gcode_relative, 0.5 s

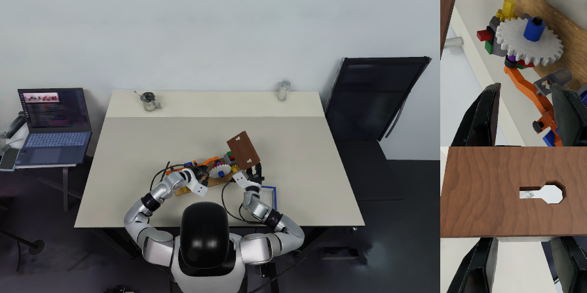R 362 -180 163, 99 -14 -3, -7 -64 77, 40. L 336 23 148, 55 -57 -62, -37 49 -79, 40. Camera -180 -18 1068, 57 -2 -82, 0 -100 2

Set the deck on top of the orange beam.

T1 G91 G1 X-9.4 Y23.7 Z18.8 A-16.2 B-11.0 C9.3 S0.0
T2 G91 G1 X-16.8 Y34.7 Z50.2 A-14.1 B13.2 C-2.9 S40.7
